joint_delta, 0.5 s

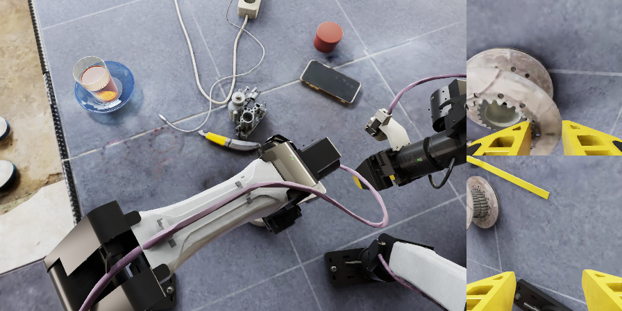R joints -20 74 51 -78 -26 -37, 170 -246 111, -1 47 -88, 25 -86 -45, 49. L joints -64 107 78 -61 9 3, 125 -56 66, -13 -6 -99, -91 -38 15, 22. Camera 59 34 694, 30 -4 -95, -12 -99 0

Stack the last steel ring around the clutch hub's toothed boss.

R500500500500500500499 L493504498506508489495
